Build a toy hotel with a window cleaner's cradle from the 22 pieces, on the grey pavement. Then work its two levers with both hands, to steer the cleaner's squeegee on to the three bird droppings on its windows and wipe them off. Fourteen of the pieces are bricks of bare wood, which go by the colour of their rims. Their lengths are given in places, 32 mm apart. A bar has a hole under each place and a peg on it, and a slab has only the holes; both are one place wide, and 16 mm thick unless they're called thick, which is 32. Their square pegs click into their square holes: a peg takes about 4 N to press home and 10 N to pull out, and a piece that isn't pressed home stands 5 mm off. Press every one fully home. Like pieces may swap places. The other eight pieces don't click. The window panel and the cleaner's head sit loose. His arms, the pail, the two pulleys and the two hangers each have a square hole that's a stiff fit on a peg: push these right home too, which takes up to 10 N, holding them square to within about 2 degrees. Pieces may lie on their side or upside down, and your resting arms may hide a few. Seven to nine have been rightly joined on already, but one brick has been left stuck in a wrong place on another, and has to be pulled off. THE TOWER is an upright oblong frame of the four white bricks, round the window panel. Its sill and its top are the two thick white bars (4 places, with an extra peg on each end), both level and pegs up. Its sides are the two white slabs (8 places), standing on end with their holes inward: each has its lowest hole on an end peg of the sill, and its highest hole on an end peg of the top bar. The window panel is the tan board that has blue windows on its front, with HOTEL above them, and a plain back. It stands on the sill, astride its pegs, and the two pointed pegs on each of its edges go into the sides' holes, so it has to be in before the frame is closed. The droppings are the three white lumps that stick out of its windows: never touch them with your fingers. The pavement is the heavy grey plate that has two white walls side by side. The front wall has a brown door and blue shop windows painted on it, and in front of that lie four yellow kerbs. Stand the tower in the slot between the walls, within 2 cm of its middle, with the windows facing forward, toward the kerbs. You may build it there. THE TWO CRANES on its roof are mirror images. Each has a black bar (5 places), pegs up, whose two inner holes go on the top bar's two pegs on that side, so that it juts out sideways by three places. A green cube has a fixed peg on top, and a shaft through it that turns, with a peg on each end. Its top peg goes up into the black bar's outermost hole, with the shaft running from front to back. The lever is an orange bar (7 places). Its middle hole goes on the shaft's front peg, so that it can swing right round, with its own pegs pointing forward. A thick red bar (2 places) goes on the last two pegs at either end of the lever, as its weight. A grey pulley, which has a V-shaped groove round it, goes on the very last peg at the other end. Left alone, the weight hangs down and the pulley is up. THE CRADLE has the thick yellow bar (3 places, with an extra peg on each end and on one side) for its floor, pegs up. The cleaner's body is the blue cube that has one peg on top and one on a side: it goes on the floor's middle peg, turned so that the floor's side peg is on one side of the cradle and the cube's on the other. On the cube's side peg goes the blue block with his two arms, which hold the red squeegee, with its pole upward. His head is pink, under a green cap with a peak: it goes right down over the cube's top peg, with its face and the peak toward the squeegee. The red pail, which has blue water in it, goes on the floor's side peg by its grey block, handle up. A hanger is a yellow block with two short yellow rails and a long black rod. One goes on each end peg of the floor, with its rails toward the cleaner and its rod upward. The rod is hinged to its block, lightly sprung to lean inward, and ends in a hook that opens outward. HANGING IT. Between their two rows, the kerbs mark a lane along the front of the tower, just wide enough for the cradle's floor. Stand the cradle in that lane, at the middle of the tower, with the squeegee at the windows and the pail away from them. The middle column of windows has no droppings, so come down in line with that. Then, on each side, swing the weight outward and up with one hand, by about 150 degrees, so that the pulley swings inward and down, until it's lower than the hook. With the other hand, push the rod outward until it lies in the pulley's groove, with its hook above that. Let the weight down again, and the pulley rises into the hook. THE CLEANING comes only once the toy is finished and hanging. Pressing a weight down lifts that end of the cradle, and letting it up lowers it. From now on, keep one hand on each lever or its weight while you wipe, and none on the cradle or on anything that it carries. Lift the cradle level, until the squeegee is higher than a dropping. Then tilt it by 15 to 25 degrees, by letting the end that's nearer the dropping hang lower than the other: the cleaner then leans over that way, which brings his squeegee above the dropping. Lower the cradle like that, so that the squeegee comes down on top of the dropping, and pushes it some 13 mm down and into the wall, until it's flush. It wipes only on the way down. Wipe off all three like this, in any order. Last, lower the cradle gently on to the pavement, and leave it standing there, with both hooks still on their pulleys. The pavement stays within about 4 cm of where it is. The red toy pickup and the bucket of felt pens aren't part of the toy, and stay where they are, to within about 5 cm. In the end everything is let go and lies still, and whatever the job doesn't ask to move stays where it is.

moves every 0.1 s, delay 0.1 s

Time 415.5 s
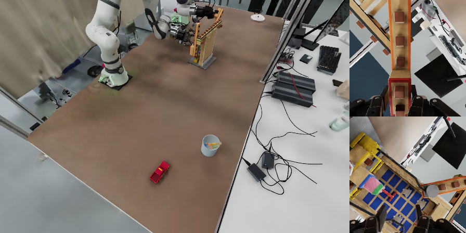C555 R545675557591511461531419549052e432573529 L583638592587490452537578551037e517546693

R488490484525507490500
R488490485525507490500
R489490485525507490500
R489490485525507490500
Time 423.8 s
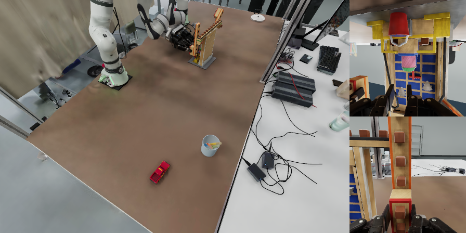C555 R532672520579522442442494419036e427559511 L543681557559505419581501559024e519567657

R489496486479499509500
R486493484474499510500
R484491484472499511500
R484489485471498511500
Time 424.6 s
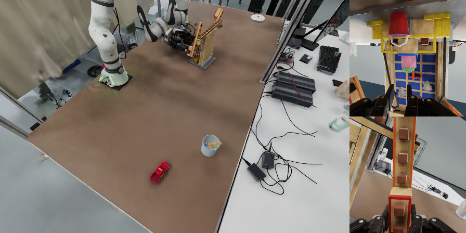C555 R527671512577511437451448430036e428560513 L543681557559505419581501559024e519567657

R485478487473498514500
R485475488474498515500
R484472489474498516500
R484470490475499516500
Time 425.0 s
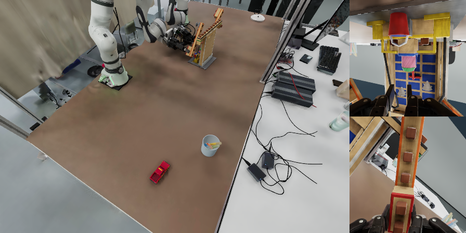C555 R525669509577508436461427444036e427559512 L543681557559505419581501559024e519567657

R484468490475499516500
R484468490475500516500
R485468491475500516500
R486467493475500516500
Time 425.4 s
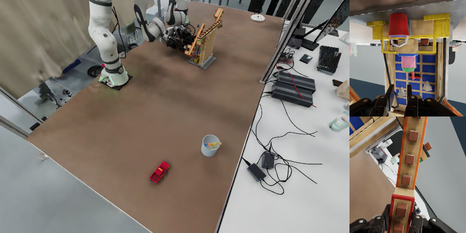C555 R524664506577506436475411462036e424557511 L543681557559505419581501559024e519567657

R486467494475500516500
R487467495475500516500
R487467496475499516500
R488467497475499516500
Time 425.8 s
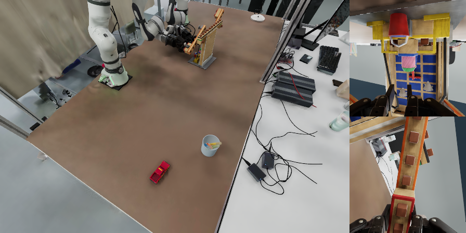C555 R523659505577503436489402483036e421555509 L543681557559505419581501559024e519567657

R489467499475498516500
R491467501475496516500
R492467502476494517500
R493468504476493517500
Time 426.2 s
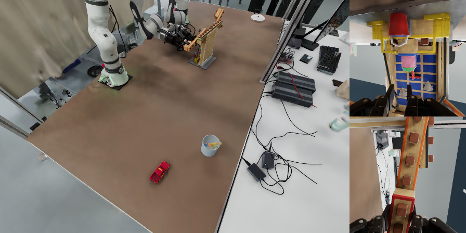C555 R522653504578500437505400506036e418552506 L543681557559505419581501559024e519567657

R494469505477492518500
R494471504478492519500
R494472503478492519500
R494473503479492520500 L498500490
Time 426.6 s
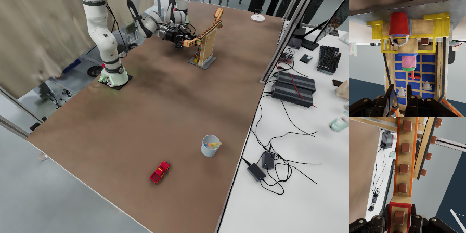C555 R524647506582501443521406528036e412549502 L543681557559505419581501559024e519567657

R494473503479492520500 L496500481
R495474504480492520500 L497500471
R496476504481492519500 L498503465
R495480501486494515500 L499507469
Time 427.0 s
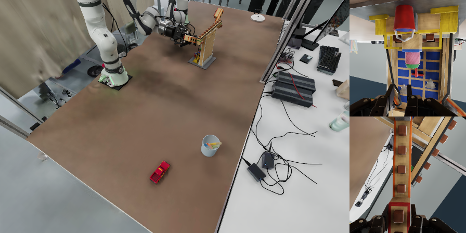C555 R525643509585506448533417545036e407547497 L543678554559503419581502559024e519567656

R496481501486495515500 L503512471503500499500
R497482502484495517500 L506514474504500498500
R497485501487496513500 L506515478504500498500
R498486501488497513500 L509514479504500498500
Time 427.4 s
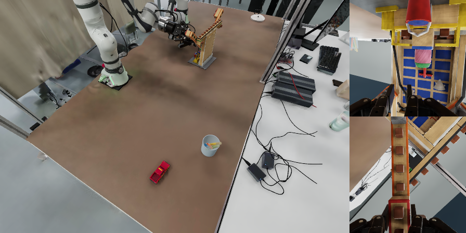C555 R526639511587511452542430559036e402545493 L542678549559502419581504559024e519569655

R499487502489498513500 L509514480504500498500
R499488502489499513500 L510513480504500498500
R498489500492500510500 L509513482504501498500
R497491499493501509500 L509512483504501498500
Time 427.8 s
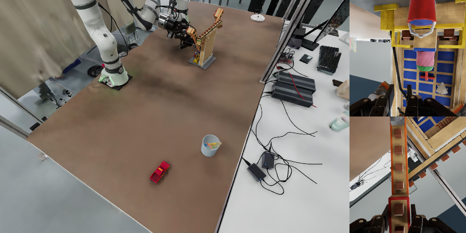C555 R527636513588515454546443568036e399544491 L544678546560502420580504560024e520570654

R497493499494501509500 L509512482504501498500
R497494499494501509500 L509512481504501498500
R497494499496502508500 L509512482504502498500
R496494498498502506500 L507512484504502498500
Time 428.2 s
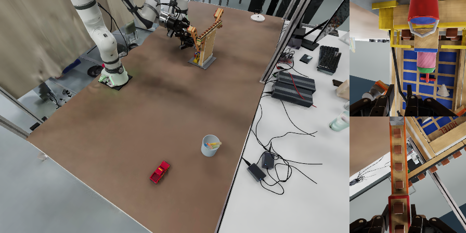C555 R528635514587517454548450572036e399544490 L545678544560503420580504560024e520571653

R495495497499502504500 L506512486504502498500
R494496496500502503500 L505512487504502497500
R494496495500502503500 L505512488504502497500
R494496495500502503500 L505512488504502498500
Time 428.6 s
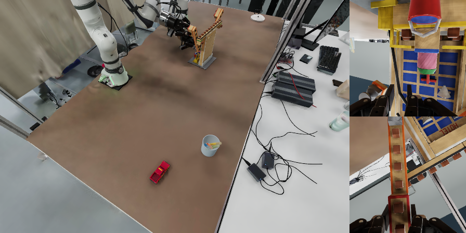C555 R528635514587518454549453573036e399544490 L546678543560503420580504560024e520571653

R494496496500502502500 L505511490503502498500
R495497498 L504507493
R497499499 L501504496
R497501500 L499501499
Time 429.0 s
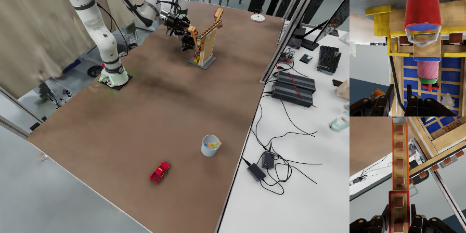C555 R527634513585520452551453572036e397544489 L548681541559504420581500559024e522573651

R498502500 L497499500
R498502500 L498498501
R498501500 L498497501
L498498501
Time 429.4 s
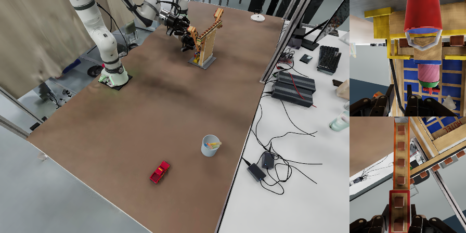C555 R527634513585520452552454572036e397544489 L548682540559504419581500559024e522574651

L498498501
L498498501
L498498501
L499498501
L499498502
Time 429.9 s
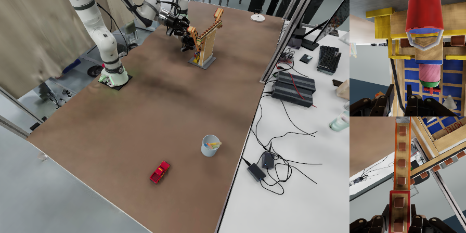C555 R526634513585520452552454572036e397544489 L547682540559504419581500559024e522574651

L500498502
L500498502
L498498500
L494498498
L491498494
L490497490
L490498487
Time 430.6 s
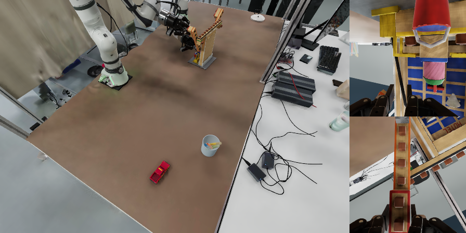C555 R526634513585520452552454572036e397544489 L545681539558504419581500558024e521574651

L491500485
L491503485501497501500
L492506484502497501500
L492509484502496501500
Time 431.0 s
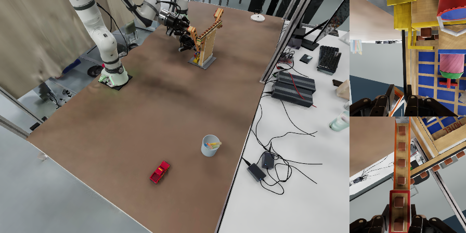C555 R526634513585520452552454572036e397544489 L542678536557503418582501557024e520574651

L492511484502496500500
L494513485501496500500
L495514487501497500500
L499513491501497501500
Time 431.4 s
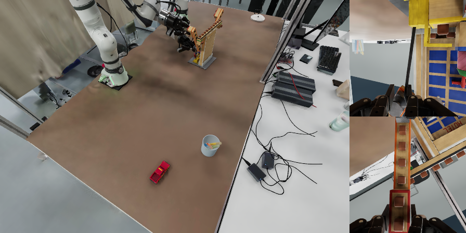C555 R526634513585520452552454572036e397544489 L538678532557503418582500557024e519575650

L502512495501496501500
R500502499502500498500 L504510498502496501500
R499503498504500496500 L505509501502496501500
R497504496507501493500 L507508503502497500500
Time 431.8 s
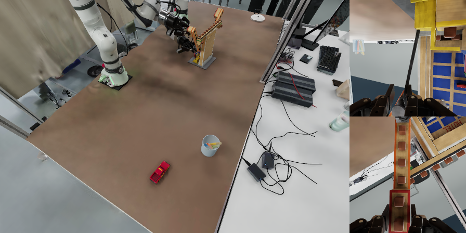C555 R526634513585520452552452571036e397544489 L538679530557503418582501557024e519577649

R497505495509501490500 L508507505501497500500
R497505495510500488500 L509507507501497500500
R497506495510500487500 L510507509501497500500
R497507494510501487500 L511507510501497501500
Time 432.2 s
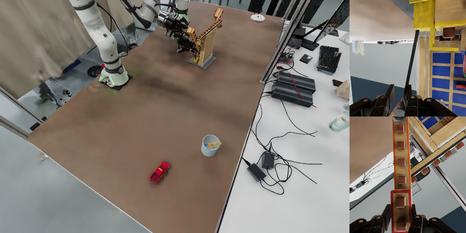C555 R525635511586517451548441565036e397544489 L538679530557503418582500557024e519577649

R498509494510502487500 L511506511501497501500
R500509496508501488500 L513504513
R501509497506501490500 L514503514
R502509499505501492500 L510502516
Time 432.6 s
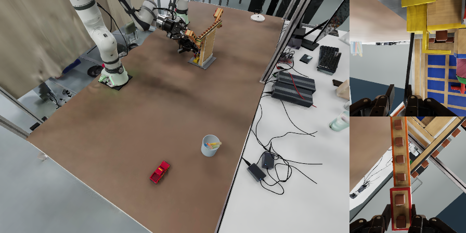C555 R522637508586511450542428555036e398544490 L540680532558504419581499558024e519576649

R503509500505501492500 L505501517
R505507502503499495500 L499500521
R505506504501499497500 L495499523
R506504504 L493498524
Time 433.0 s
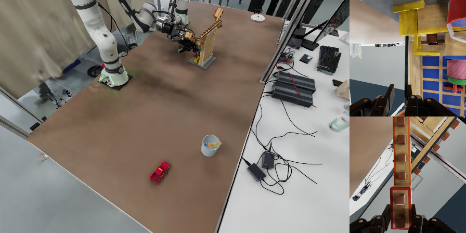C555 R522638507585509449539423551036e399544491 L540681535558505419582498558024e519575649

R506503504 L494497522498498501500
R506503504 L496497520498497501500
R506503504 L498497519498497502500
R506503504 L498497518498497502500
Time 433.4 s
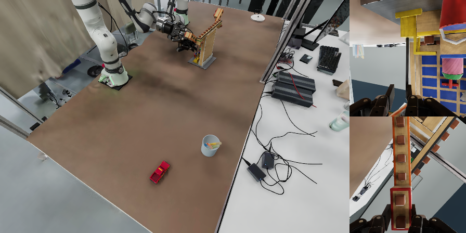C555 R522638507586509449538423551036e400544492 L537681538557505418582498557024e518574651

R505502503 L498496518497497502500
R504501502 L498496518497497502500
R503500501 L499497516498497502500
R502499500 L500497514498497502500
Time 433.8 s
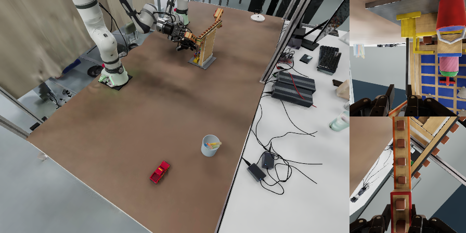C555 R523639508586508450537423552036e401545492 L535681541557505418582498557024e517573652

L502497512498497501500
L503497510497496501500
L503498509497496501500
L503498509498497502500
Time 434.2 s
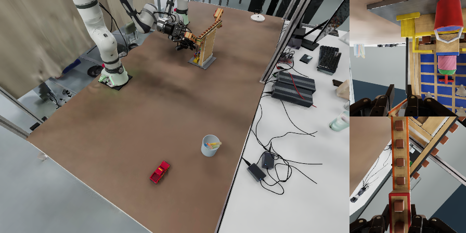C555 R523639508586508450537423552036e401545493 L535680542557505418582498557024e517572652

L503499508498497502500
L503499507498498502500
L502499505
L501499503
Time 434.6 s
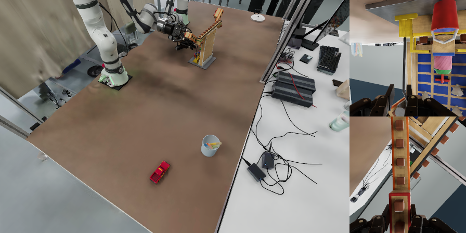C555 R523639508586508450537423552036e401545493 L536680543559505419581500559024e517572652

hold
hold
hold
hold
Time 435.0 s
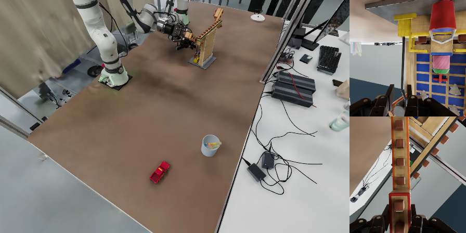C555 R523639508586508450537423552036e401545493 L536680544559504419581501559024e517572652

hold
hold
L504495509497497502528
L508489518494495503528
L514478533490492506525
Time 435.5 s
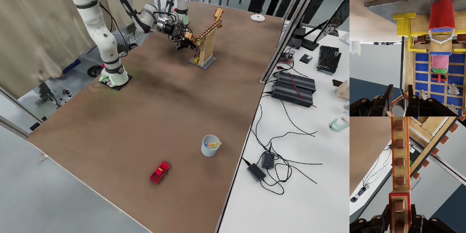C555 R523639508586508450537423552036e401545493 L537679546561503421579503561037e516570653

L518470544486491508515
L521464552483490510505
L522461556482489510500
L523460556481489510500
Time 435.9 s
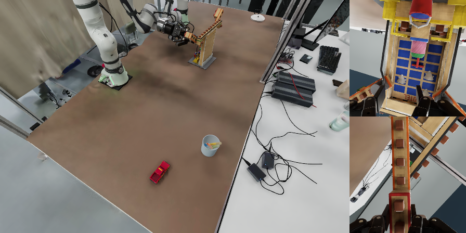C555 R523639508586508450537423552036e401545493 L543671559570497428571520568053e515566658

L523460556481489509500
L523461555480490509500
L523462554480490509500
L523462553479490508500
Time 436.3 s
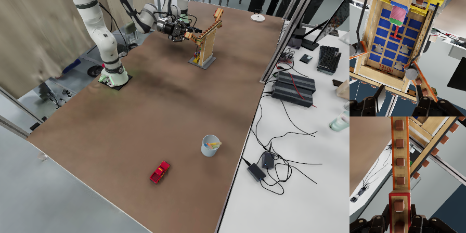C555 R523639508586508450537423552036e401545493 L549661574578490438561538570053e514560665

L523462553479490508500
L522462552479491507500
L522462551479491507500
L525468535480492506500
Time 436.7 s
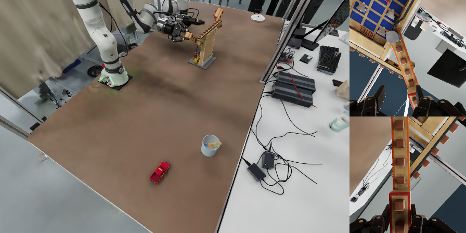C555 R523639508586508450537423552036e401545492 L556650593586483452548559565053e512554674

L526474519483494505500
L526481506485495504500
L523488500489495503500
L520493496491496502500
